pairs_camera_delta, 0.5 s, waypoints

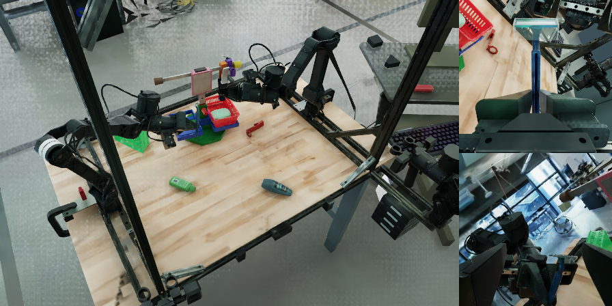R -30 -210 1195, -99 -6 -12, -11 -12 99, 62. L -119 -93 1217, 92 5 38, 39 -11 -92, 8. Camera 1036, 0 -67 -74

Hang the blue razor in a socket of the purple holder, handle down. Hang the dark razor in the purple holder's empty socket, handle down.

R: position x=-22 y=+23 z=+7 rotation rx=-2.6 ry=+1.8 rz=+1.3 grip=+1 | L: position x=+7 y=-12 z=-4 rotation rx=+4.4 ry=+7.0 rz=+2.2 grip=-8
